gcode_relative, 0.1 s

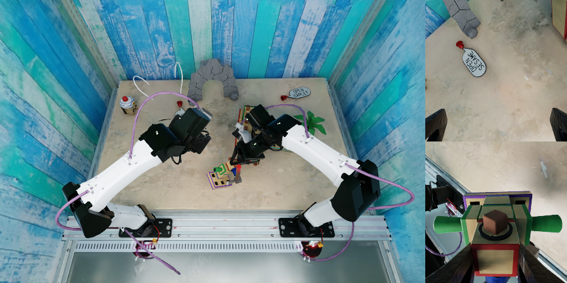R 194 -37 182, -17 61 -77, 30 -72 -63, 31. L 275 113 267, 69 -8 -72, -47 -81 -35, 87. Camera -152 25 943, 49 2 -87, 0 -100 -2

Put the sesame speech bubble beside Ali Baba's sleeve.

T1 G91 G1 X0.0 Y0.0 Z0.0 A0.0 B0.0 C0.0 S0.0
T2 G91 G1 X10.0 Y5.6 Z-3.3 A-1.3 B0.7 C2.1 S87.6
